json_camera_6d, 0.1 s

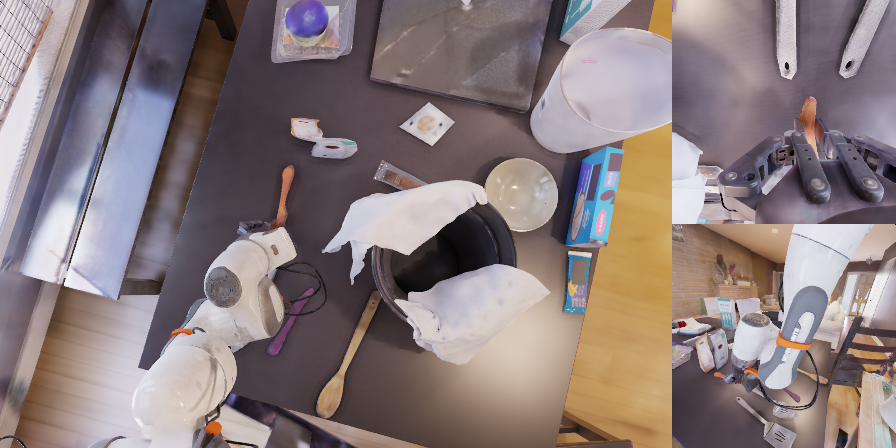R -132 7 1389, 19 -30 93, -92 -38 7, 20. Camera 1431, 0 -11 -99
{"arm": {"position": [-0.132, 0.007, 1.389], "rotation": [-0.338, 0.874, 0.349, -0.922, -0.382, 0.066], "gripper": 0.020}}

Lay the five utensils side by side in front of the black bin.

{"arm": {"position": [-0.108, 0.100, 1.371], "rotation": [-0.442, 0.840, 0.315, -0.872, -0.484, 0.068], "gripper": 0.000}}
